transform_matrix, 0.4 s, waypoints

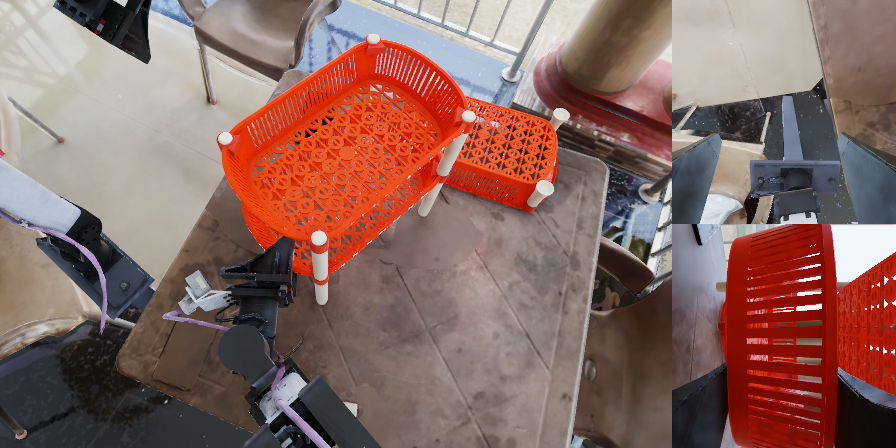R 214 59 142, 80 60 3, -1 -3 100, 63. L 270 411 315, 46 -1 -89, 3 -100 2, 87. Camera 60 -165 776, 33 27 -90, 63 -78 0
right matrix: -0.601 -0.013 0.799 0.214 0.799 -0.030 0.600 0.059 0.016 0.999 0.029 0.142; gripper: 0.063
left matrix: 0.889 0.026 0.456 0.270 0.033 -0.999 -0.007 0.411 0.456 0.021 -0.890 0.315; gripper: 0.087

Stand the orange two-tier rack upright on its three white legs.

right matrix: -0.599 0.043 0.800 0.214 0.799 -0.032 0.600 0.059 0.052 0.999 -0.015 0.119; gripper: 0.040
left matrix: 0.889 0.026 0.457 0.270 0.033 -0.999 -0.007 0.411 0.456 0.021 -0.890 0.315
